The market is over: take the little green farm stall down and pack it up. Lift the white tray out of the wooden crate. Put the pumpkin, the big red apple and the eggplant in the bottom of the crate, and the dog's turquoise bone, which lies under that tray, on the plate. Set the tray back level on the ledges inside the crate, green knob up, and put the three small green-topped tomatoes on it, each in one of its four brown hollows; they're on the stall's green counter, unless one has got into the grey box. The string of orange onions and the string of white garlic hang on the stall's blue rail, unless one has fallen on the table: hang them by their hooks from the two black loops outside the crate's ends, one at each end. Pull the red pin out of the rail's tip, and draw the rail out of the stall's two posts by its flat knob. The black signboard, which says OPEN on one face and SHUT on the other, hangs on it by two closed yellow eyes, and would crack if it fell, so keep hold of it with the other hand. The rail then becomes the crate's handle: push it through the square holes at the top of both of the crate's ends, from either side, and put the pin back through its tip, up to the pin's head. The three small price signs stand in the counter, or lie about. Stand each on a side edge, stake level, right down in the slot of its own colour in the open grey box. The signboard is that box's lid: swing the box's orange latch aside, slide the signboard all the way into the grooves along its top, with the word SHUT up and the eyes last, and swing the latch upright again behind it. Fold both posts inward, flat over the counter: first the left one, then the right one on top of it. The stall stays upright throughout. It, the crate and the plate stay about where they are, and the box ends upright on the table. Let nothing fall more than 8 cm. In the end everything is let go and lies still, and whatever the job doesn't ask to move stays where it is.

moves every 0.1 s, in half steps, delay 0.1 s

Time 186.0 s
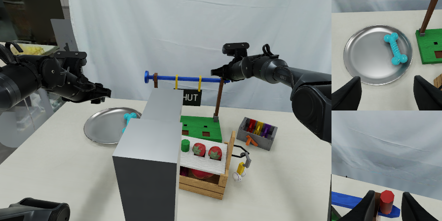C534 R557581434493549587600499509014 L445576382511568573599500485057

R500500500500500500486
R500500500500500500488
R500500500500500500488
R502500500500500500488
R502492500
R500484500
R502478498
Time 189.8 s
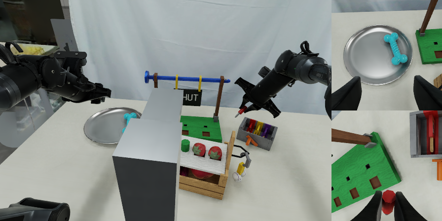C534 R567604396475588541561547436013 L445576382511568573599500485057

R505592388437568555490
R502594387434570550490
R502594387432570546490
R499588395437562539490
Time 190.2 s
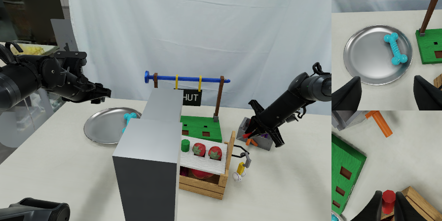C534 R569618378463590523518531407013 L445576382511568573599500485057

R498586399440554533490
R495578422455538523490
R494570440464526515490
R491570465479512509490
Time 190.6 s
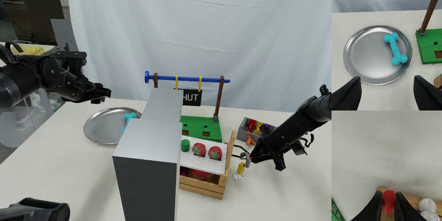C534 R569628365455589511493509401013 L445576382511568573599500485057

R494574483489506506490
R495564491494502503490
R495552493
R497532492
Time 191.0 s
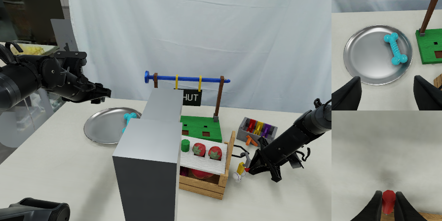C534 R568638363453588508489503401013 L445576382511568573599500485057

R497522490
R494514489494500501514
R494512489494500503514
R494512489494502503511
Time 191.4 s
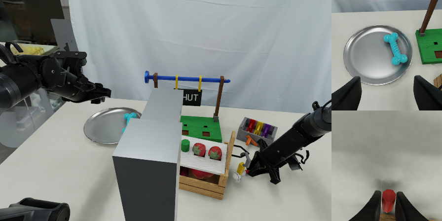C534 R568640363453588509489504401019 L445576382511568573599500485057

R494512489494502503500
R495510491
R497508494
R500504498
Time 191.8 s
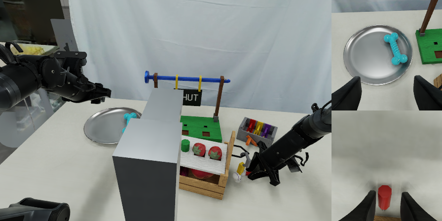C534 R568641362453588507488502401025 L445576382511568573599500485057

hold
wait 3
R512482496 L517498522494502499465
R525462494 L532494542488502498465
R533444493 L555492575478502499478
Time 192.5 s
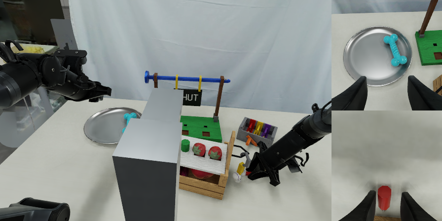C534 R568640362452587508487502401025 L446575384512568573599499485035

R536430495 L570496599470502502500
R514436516514490496500 L583498616473498506500
R495444535524484497500 L587498619475496508500
R471446565545470490500 L587500619485492508500
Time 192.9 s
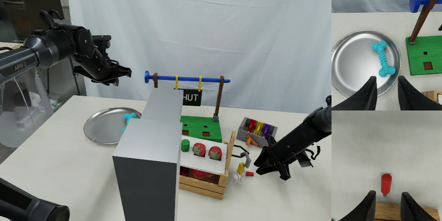C534 R573632363453588510489505401025 L461572404512578562599497485022

R454444587562458481500 L585502615491492509500
R442442605576450469500 L573504601499492506500
R439440614583448460500 L563506590505494505500
R439440614586450452500 L544510569506496501500
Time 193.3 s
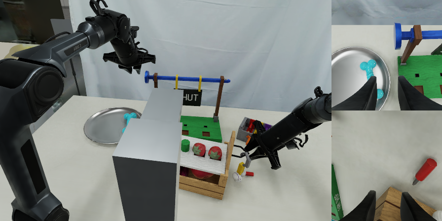C534 R564626377459586529516538409025 L474572423508579561599499489022

R439440612585452446500 L532514556508498501500
R440438605582456440500 L516522540
R440436601580460436500 L509526537
R438426602583464428500 L506518525
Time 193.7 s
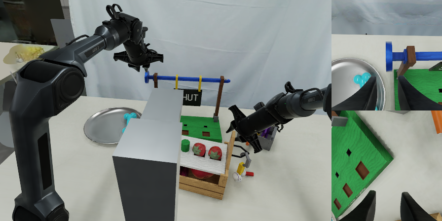C534 R555621392472580553549560437025 L478575430507578562599499490022

R436418604586470421500 L500510516
R440418591578478420500 L499502510
R444422578570484424500 L499500508
R449416570566492422500 L499500506
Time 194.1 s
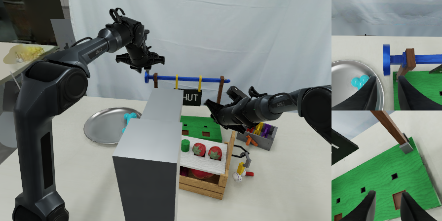C534 R543611409491556582585548477025 L479576431508578562599499489022

R447408568566496422500 L499500506
R448408564560498425500 L499502506
R451410555553500432500 L499502504
R460424548541500450500
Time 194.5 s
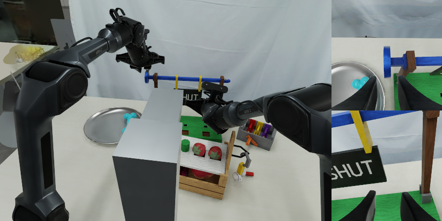C534 R536603418504532595598518490025 L479576432507577563599500489022

R472434542531500463500
R488452544521500479500
R495464547515500490500
R499470533509500495500
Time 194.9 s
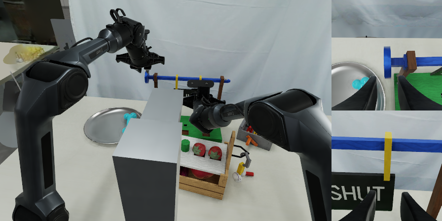C534 R532598426509518598600499491025 L479576432507577563599500489022

R501470520508500497500
R497472510506498499500
R495472507506498499500
R495474507
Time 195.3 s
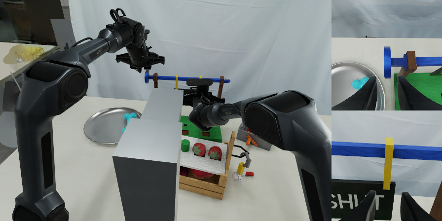C534 R533597428510517598599498490025 L479576432507577563599500489022

R495474507
R497478505
R498484502
R498488500
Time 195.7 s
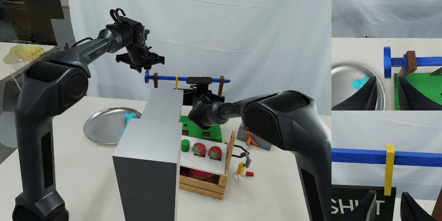C534 R533596429510515598599498490025 L479576432507577563599500489022

R496490501
R498492500
R498494500
hold
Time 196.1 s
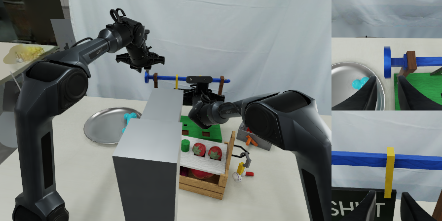C534 R532594429509514599600498491025 L479576432507577563599500489022

hold
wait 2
R502500512 L501512510
R506498525498500502500 L503524520
R507502537 L502532528
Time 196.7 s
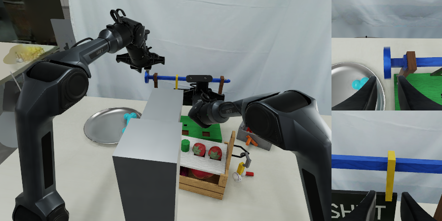C534 R532592430509513599600499491025 L479578433507577563599500489022

R510514541 L502536532502498500500
R509524537 L502532532
R509528533 L502528530
R507528523 L501518520
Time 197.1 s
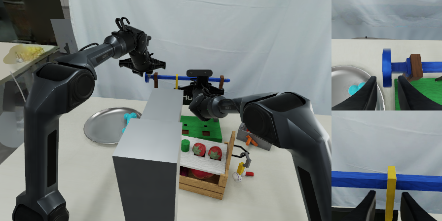C534 R533591436509512599600499491025 L479584438507577564599500490022

R506528513494500501500 L499506510
R505528507494500501500
R505528505494500501500 L498496500
R505528505494500501500
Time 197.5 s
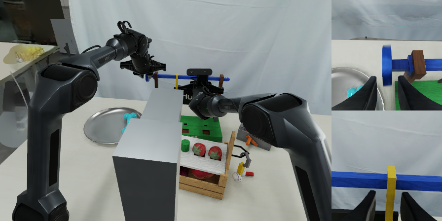C534 R533591438508512599600499492025 L479585439507577564599500490022

R505528505494500501500
R505528503494500499500
R504524501494500499500
R504498497
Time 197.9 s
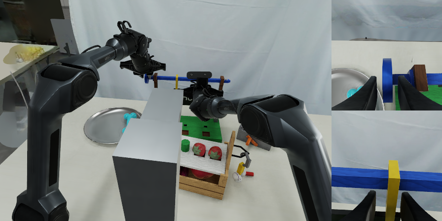C534 R533596438508516598600498492025 L479585440507577564599500490022

R499486496
R497488496
R497488496
R497490496
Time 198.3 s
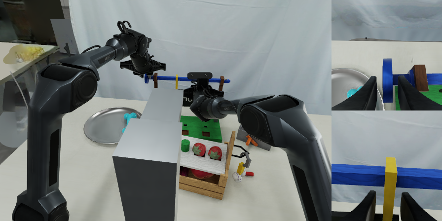C534 R534596439508516598600498492025 L479585440507576564599500490022

R498494498
R498496498
hold
hold
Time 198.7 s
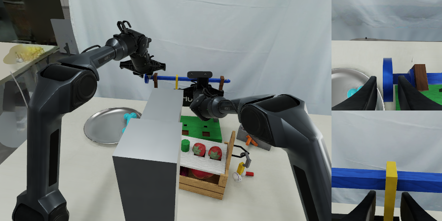C534 R533595438508516598600499492025 L479585439507577564599500490022

hold
hold
R500500500500502500474 L500500500500500498478
R500500500500502500474 L500500500500500498478
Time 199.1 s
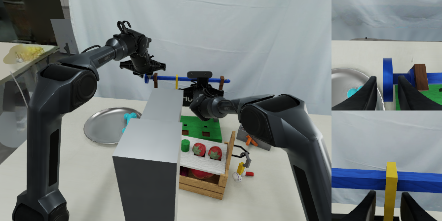C534 R534595438508515598600498492019 L479585439507576564599500490016

R500500500500500500488 L500500500500500500491
R500500500500500500493 L502500500500500500491
R498500500500500500493 L502500500500500500491
R498500502500500500493
R500500502 L488498502
L476498503
L460498506
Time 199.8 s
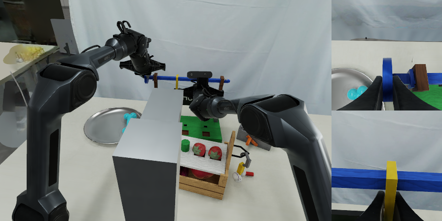C534 R534595438509516598600498491008 L479585439507576564599500490010

L450498507
L450498507
L454498506
L472498504
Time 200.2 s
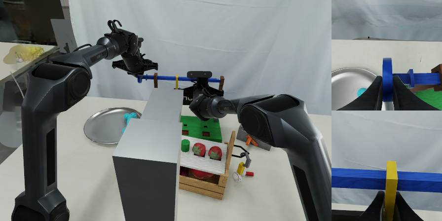C534 R534595438509515598600498491008 L470585440506577564600500490010

L488498502
hold
hold
hold
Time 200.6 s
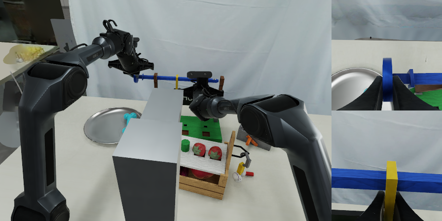C534 R534595438509515598600498491008 L468585441506577564600500490010

R500498502
hold
L488498502
L474500504
L460500506
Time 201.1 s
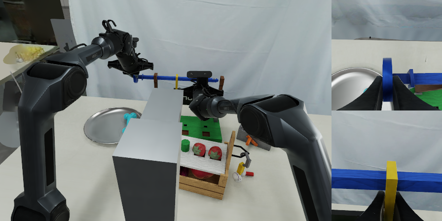C534 R533595438509516598600499491008 L468585441507577564600500490010

L452498505
L446498506
L444500506
L445498508500500502491
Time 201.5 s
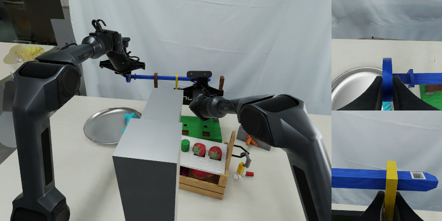C534 R533595438509516598600498491008 L458585442507577564600499490010

L447498508
L446498506
L444500506
L442500506
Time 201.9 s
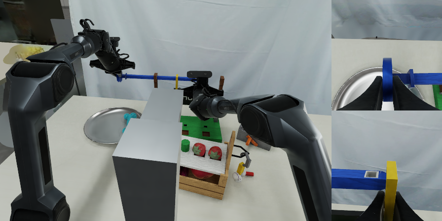C534 R534595438509516598600498491008 L450585442506577564600500491010

L445500508
L447500508
L447500508
L449500507
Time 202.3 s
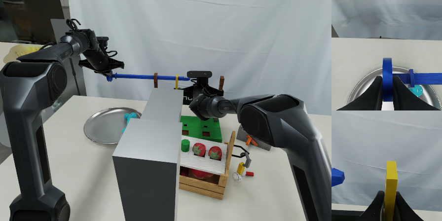C534 R534595438509516598600498491008 L440585443506577564600500491010

L449500509
L449500509
L451502509498502500491
L450502507
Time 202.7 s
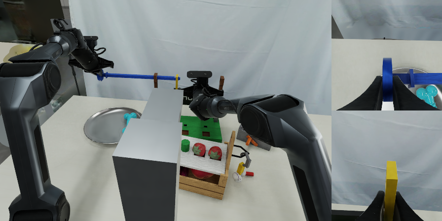C534 R534595438509516598600498491008 L430585444506576565600500491010

L450504507
L450504507
L450504507
L452504507
